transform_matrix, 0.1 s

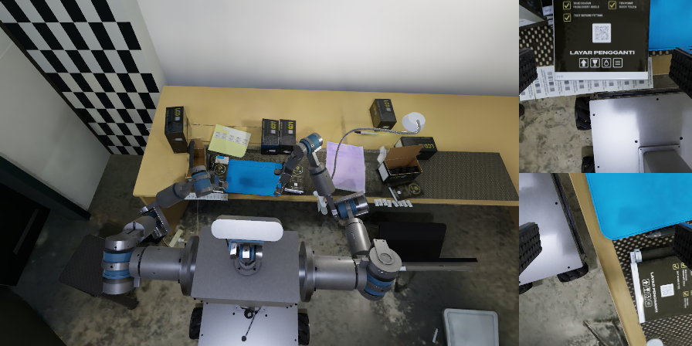R 450 -111 106, 4 15 -99, 96 -29 -1, 92. L 440 205 82, 27 -2 -96, -7 -100 0, 93. Camera -129 -25 1307, 48 1 -88, 5 -100 2
right matrix: 0.290 0.956 0.039 0.450 0.944 -0.293 0.153 -0.111 0.158 -0.008 -0.987 0.106; gripper: 0.092
left matrix: 0.960 -0.066 0.271 0.440 -0.063 -0.998 -0.022 0.205 0.272 0.004 -0.962 0.082; gripper: 0.093

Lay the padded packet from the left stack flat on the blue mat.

right matrix: 0.290 0.956 0.038 0.450 0.944 -0.293 0.153 -0.111 0.157 -0.008 -0.988 0.106
left matrix: 0.961 -0.057 0.272 0.444 -0.054 -0.998 -0.020 0.205 0.272 0.005 -0.962 0.074
